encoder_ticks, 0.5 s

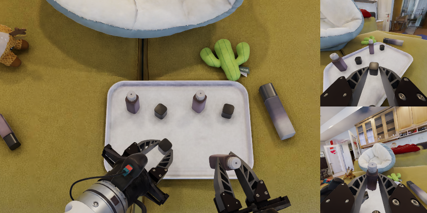R joints -141 -68 94 -111 34 -31 19, 351 -202 177, 95 28 9, 30 -93 -21, 24. L joints 76 -60 -25 -97 -29 12 17, 430 -100 50, 68 -60 -42, -69 -72 -8, 25. Camera 117 -82 895, 44 -2 -90, -5 -100 0
442,1276,3112,782,2431,1691,2266,24,2910,1363,1768,944,1718,2181,2245,25

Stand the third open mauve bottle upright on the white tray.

441,1276,3112,782,2430,1691,2266,11,2924,1324,1767,1039,1717,2117,2235,39
